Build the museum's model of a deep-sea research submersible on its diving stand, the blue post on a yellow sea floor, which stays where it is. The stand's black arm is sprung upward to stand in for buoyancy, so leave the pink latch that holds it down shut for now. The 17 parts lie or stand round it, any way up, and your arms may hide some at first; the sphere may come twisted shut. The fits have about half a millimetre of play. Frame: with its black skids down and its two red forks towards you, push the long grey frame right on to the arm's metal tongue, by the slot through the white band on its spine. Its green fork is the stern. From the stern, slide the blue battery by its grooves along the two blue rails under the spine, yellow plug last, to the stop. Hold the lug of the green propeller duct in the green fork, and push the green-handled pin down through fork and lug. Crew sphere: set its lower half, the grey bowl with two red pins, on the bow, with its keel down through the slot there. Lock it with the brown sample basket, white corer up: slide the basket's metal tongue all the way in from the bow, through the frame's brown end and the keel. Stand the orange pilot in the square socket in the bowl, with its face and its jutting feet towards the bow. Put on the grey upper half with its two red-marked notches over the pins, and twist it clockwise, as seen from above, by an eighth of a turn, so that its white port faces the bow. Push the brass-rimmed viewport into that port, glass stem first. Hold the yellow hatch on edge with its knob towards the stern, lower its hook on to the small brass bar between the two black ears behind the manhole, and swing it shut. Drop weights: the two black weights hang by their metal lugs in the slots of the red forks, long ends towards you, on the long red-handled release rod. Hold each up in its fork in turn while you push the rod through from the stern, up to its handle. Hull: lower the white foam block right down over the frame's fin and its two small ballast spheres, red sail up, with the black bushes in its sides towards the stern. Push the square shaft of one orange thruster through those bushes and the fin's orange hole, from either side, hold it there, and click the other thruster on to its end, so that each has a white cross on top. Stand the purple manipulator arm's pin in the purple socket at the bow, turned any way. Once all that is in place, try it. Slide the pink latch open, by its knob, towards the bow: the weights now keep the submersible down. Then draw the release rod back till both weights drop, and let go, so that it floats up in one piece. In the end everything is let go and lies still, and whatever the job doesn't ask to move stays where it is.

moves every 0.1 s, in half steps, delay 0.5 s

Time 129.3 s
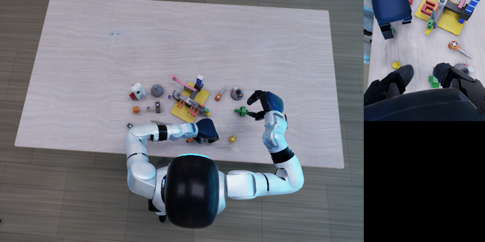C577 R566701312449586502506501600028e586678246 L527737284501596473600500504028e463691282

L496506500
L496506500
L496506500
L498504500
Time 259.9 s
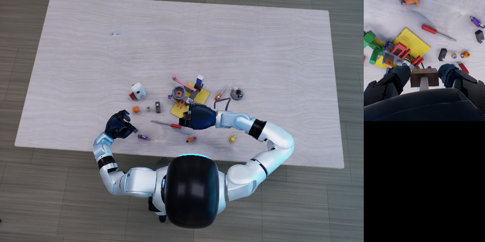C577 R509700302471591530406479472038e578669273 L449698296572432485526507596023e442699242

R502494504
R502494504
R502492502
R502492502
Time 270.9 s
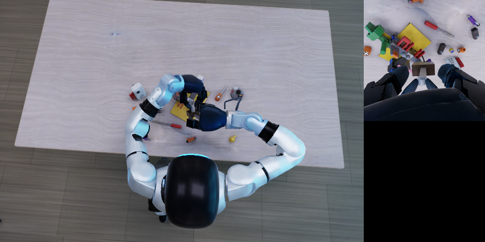C577 R514692299467589532408478468042e582663268 L512695312503582442592520533013e462680288

R502500504
R502500504
R502500504
R502500504
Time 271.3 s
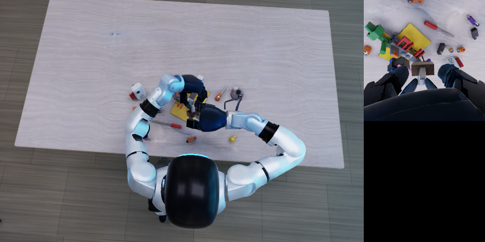C577 R514691299467589533408478468043e582663267 L512695312503582442592520533013e462680288

R502500504
R502500504
R502502504
R502500504
hold
R508490506
R518478507500502500500
R535472524500508500500
R548474541500512500500
R540482538500510500500
R548490537496512500500
R556494539494514502500
R562496540494516502500
R568502534494518502500 L481500511504496502490
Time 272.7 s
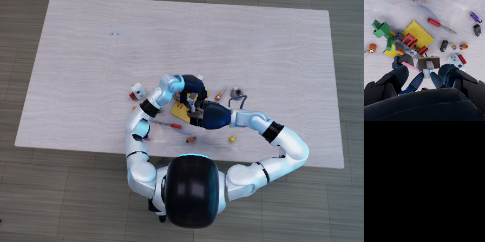C577 R519688303469589534406478472043e583661266 L512695312503582442592520533013e462680288

R574508530492518502500 L461500520510494505490
R574514526490518503500 L451500525512492505490
R575520518488518503500 L442504529514490507490
R581524509484522505500 L434506534517488509490
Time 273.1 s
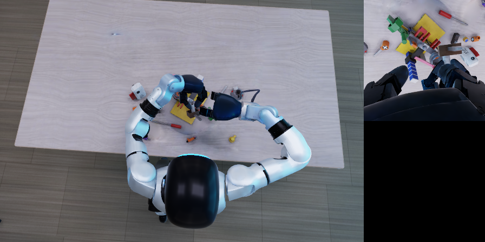C577 R528687309471590533405476481043e584659264 L512695312503582442592520533013e461680288

R574524506484520505500 L436506536519488509490
R572526500484520507500 L436512540521486509490
R576532496482522507500 L436518544523486511490
R570534492484522507500 L438518542521484511490
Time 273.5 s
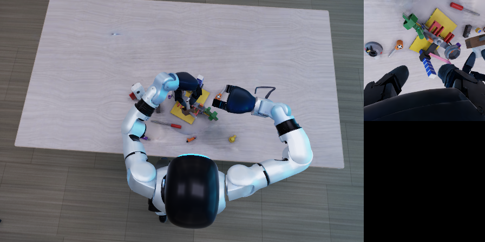C577 R540688314472591532404473492043e584659263 L505694316502585448590521537013e458678287

R567536488484522509500 L442524543521484511490
R569542482483522511500 L443528545523482513490
R561538482485520511500 L448526541521484511490
R535524488490512507500 L448532543523484513490
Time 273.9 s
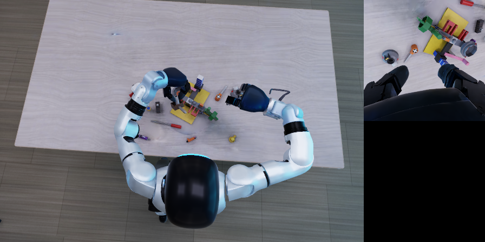C577 R553693314471592527405469507043e585659261 L494696322500591459586521546013e453677286

R514512493496504502500 L449538547525482515490
R504506498 L454534539519484513490
R504506498 L456536541521484515490
R504506498 L455544547525482515490
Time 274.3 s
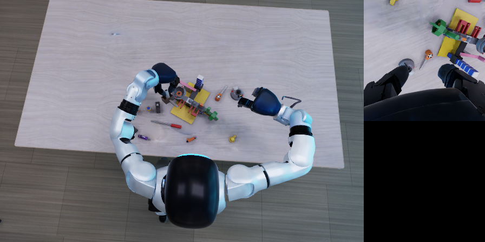C577 R564699312468592522410463522043e586661260 L485700330497596471580520557013e450677284

R504504496 L462538536519484513490
R502504498 L470544538521484513490
R502504498 L470552544525482515490
R502504498 L476544535519486513490
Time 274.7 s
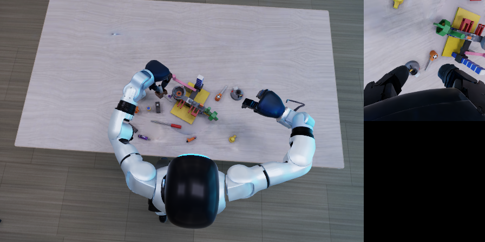C577 R565700312467592522411462524043e586662260 L479705337492598483574517565013e449677284

R502504498 L478548531519484515490
R502504498 L486548531519486513490
R502504498 L492550533519486513490
R502504498 L483532521513488511490
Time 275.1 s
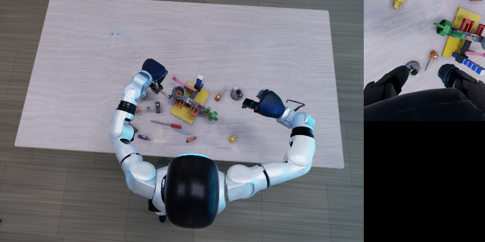C577 R565700312467592522411462524043e586662260 L475712344487599496567512574013e451679284

R502504498 L489526517511490509490
R502504498 L495522514511492509490
L499526512509494510490
L497520512509494510490
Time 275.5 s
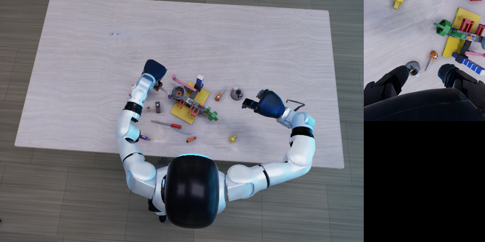C577 R565700312467592522411462524043e586662260 L474721349481598505560508579013e455682285

L497514510508496508490
L498510502504498506490
L500504498502498506490
L508504494
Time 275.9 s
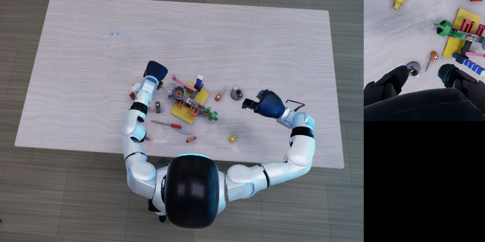C577 R565700312467592522411463524043e586662260 L474725352477597509556505583013e460683286

L510506491
L508504494
L502502498
L498504498
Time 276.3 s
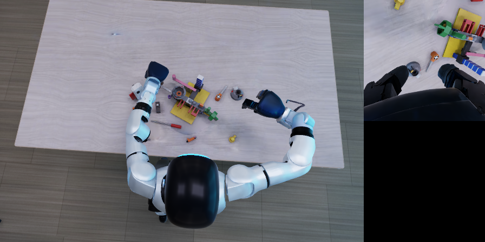C577 R565700311468592521410463524043e586662260 L475727353475596512554504584013e462684286

L496504498
L496504498
L496504498
L496504498
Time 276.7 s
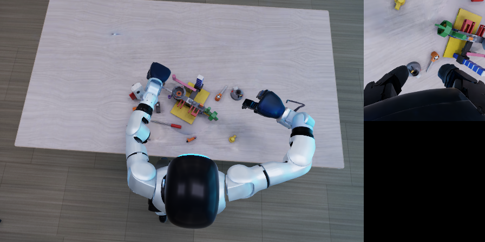C577 R566700311468592521410463525043e586662260 L477727352475596512554504584013e462685286

L496504498
L496504498
L496504498
L496502500
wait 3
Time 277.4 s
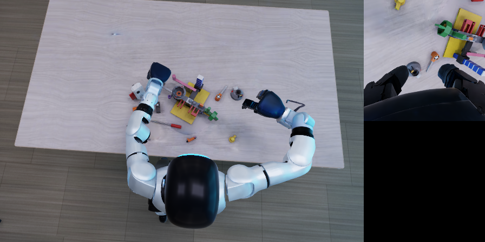C577 R566700311468592521410463525043e586662260 L477727352474596512554504584013e462685286

hold
L502494500
L504492498504498502490
L506488498
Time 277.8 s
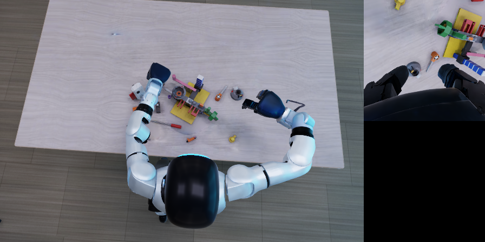C577 R566700311468592521410463525043e586662260 L476728351473596511554505584013e462685285

L502490494502494502490
L500494496
L500496498
L500500498
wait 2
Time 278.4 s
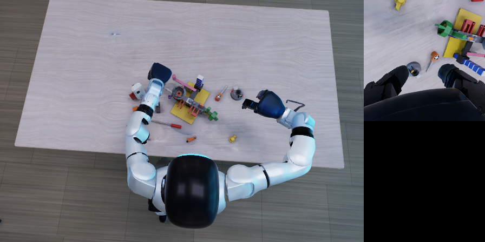C577 R566700311468592521410463525043e586662260 L477726351473595513553504584013e461686285

hold
hold
hold
hold
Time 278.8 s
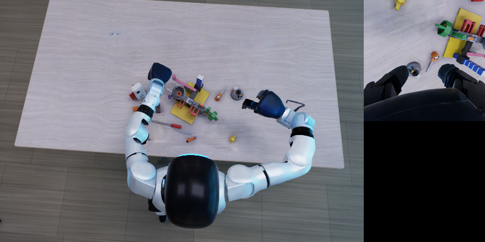C577 R566700311468592521410463525043e586662260 L477726351472595513552504585013e461686285

hold
hold
L504500498498502498490
L506500496
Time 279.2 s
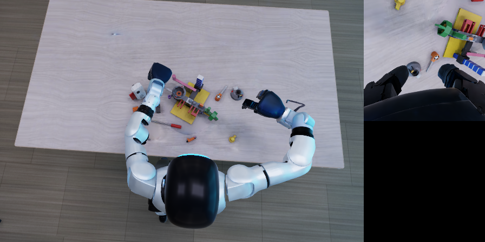C577 R566700311468592521410463525043e586662260 L477726351472595513552504585013e461686285

L506500496
L508502496
L510502497
L510502497
L512502497
L512502495
L514502495
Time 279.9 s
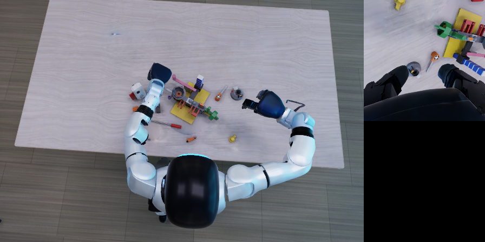C577 R566700311468592521410463525043e586662260 L477726350472595512552504585013e460686284

L514502495500502500490
L514502497
L516502497
L518504495
L522502493
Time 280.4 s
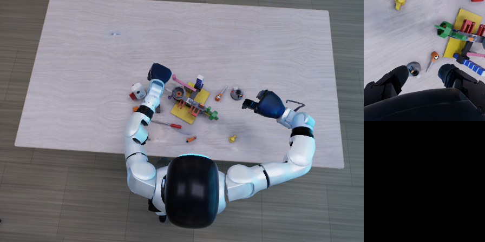C577 R566700311468592521410463525043e586662260 L477726350472595512551504586013e460687284

L524502493
L500500500500500500490
L500500500
hold
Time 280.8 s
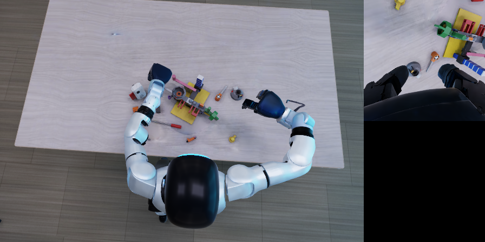C577 R566700311468592521410463525043e586662260 L477726350471595512550504586013e460687284

hold
hold
L500500502
L498500504498502498490
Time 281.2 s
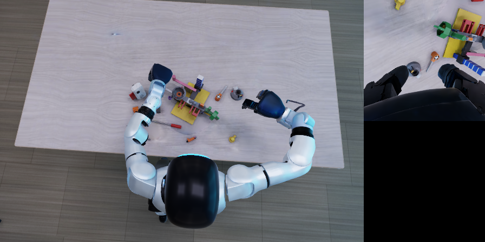C577 R566700311468592521410463525043e586662260 L478725350471595512550504586013e460687284

L496500506498504496490
L495498510
L496496508
L496496504
L502496502
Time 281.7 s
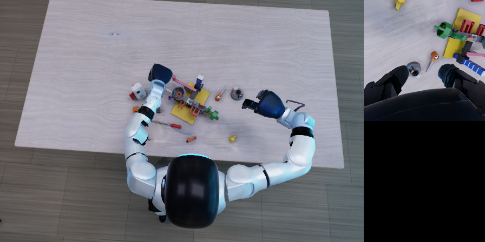C577 R566700311468592521410463525043e586662260 L478726350471595512551505586013e460687284

L502496502
L500498502
L502498500
hold
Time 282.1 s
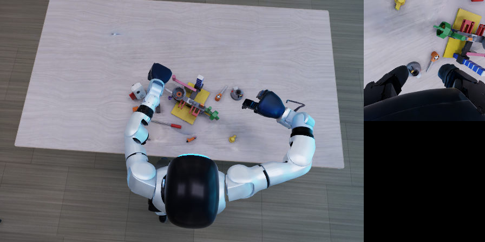C577 R566700311468592521410463525043e586662260 L477726350471595512552505585013e461686285

hold
hold
hold
L496498502
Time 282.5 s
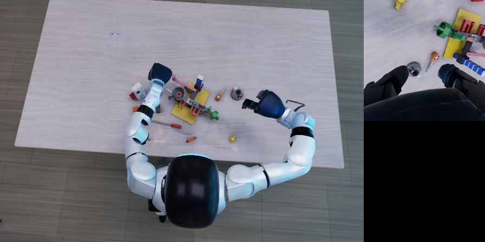C577 R566700311468592521410463525043e586662260 L478726350472595512552505585013e461686285

L496498500
hold
L498498500
L500498500
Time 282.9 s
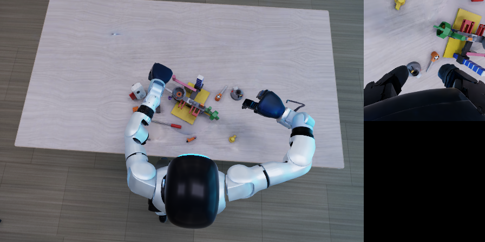C577 R566700311468592521410463525043e586662260 L478725350472595512552504585013e461686284

L500498500
L502500498
L504500498
L504498498
L504498500
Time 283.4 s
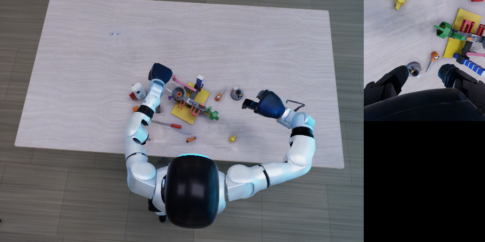C577 R566700311468592521410463525043e586662260 L478725350472595512552505585013e460686284

hold
L502500498
L506500498
L510500495
